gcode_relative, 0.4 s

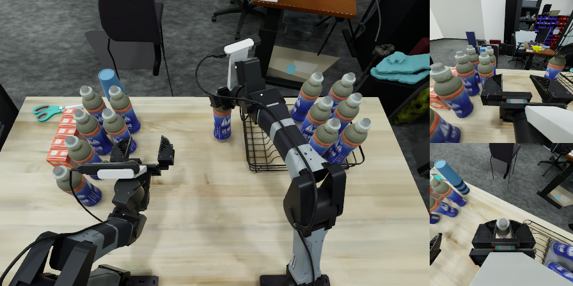R 555 -38 218, 66 39 -64, 49 -87 -1, 38. L 396 193 190, 100 1 0, 1 -100 1, 91. Camera -2 -5 848, 50 -2 -86, -1 -100 1

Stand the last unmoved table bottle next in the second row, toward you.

T1 G91 G1 X-22.2 Y11.4 Z6.5 A0.6 B-0.4 C4.7 S0.0
T2 G91 G1 X-5.1 Y-40.6 Z6.9 A0.2 B0.6 C-8.4 S91.7
